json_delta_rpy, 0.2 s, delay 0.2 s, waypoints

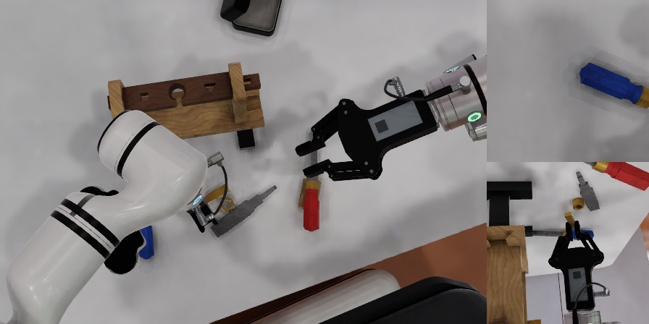R 259 -76 209, 6 95 -30, -99 10 12, 20. L 289 55 31, -3 -7 -100, 99 9 -4, 8. Camera 163 46 923, 17 -7 -98, -41 -91 0

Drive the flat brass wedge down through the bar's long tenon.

{"right": {"position": {"x": 2.4, "y": 76.5, "z": -32.3}, "rotation": {"roll": 6.3, "pitch": 14.6, "yaw": -21.7}, "grip": 0.30}, "left": {"position": {"x": -6.4, "y": 10.7, "z": 36.5}, "rotation": {"roll": -25.1, "pitch": -2.9, "yaw": 2.1}, "grip": 0.00}}
